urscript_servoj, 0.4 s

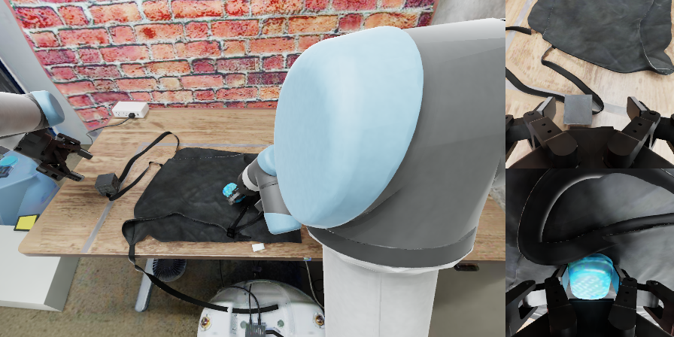R joints -166 -61 125 -179 -73 147, 497 88 26, 32 38 -87, -77 63 0, 50. L joints -150 -64 93 -108 -123 111, 505 542 141, 12 -56 -82, -98 -21 0, 85. Camera 28 20 654, 68 2 -73, 2 -100 -1
servoj([-2.8945, -1.0624, 2.1903, -3.1316, -1.2720, 2.5719]) # right
rq_move(104) # right
servoj([-2.6190, -1.1093, 1.6312, -1.8813, -2.1426, 1.9445]) # left
rq_move(0) # left

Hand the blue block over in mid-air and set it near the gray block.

servoj([-2.9018, -1.1544, 2.1642, -2.9811, -1.2344, 2.4793]) # right
rq_move(224) # right
servoj([-2.7982, -1.3141, 1.8841, -2.0464, -2.1725, 1.7325]) # left
